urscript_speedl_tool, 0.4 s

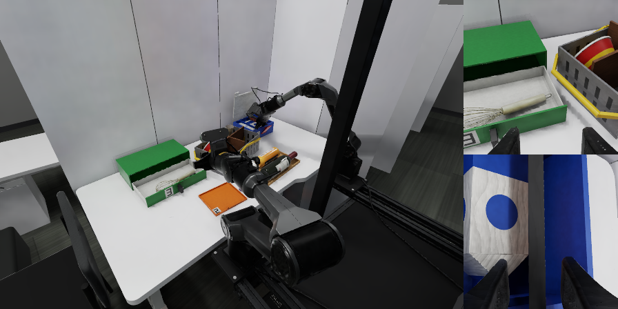R 176 574 1238, 3 65 76, 58 -63 52, 29. L -69 417 630, -37 41 83, 91 0 41, 34. Camera 662, 0 54 84, 100 0 0

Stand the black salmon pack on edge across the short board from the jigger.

speedl(in_tool([-0.001, 0.000, 0.009, 0.00, 0.00, 0.00]), a=5) # right
rq_move(178) # right
speedl(in_tool([0.000, 0.000, 0.000, 0.00, 0.00, 0.00]), a=5) # left
rq_move(165) # left
